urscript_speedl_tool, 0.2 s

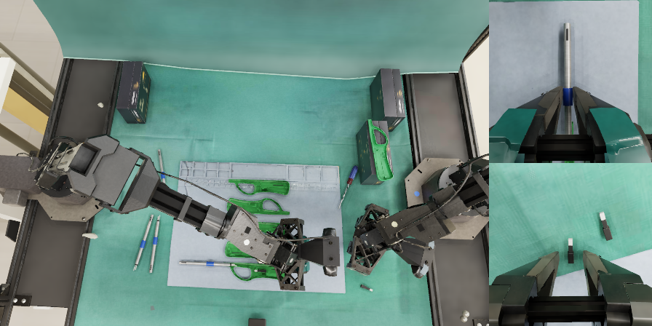R 268 875 104, 0 100 1, -40 1 -92, 24. L 138 866 72, 48 88 -2, -4 1 -100, 9. Camera 890, 0 94 33, 100 0 0

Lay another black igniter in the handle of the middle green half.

speedl(in_tool([0.000, 0.000, 0.000, 0.00, 0.00, 0.00]), a=5) # right
rq_move(174) # right
speedl(in_tool([-0.004, -0.004, 0.002, 0.00, -0.01, -0.02]), a=5) # left
rq_move(255) # left
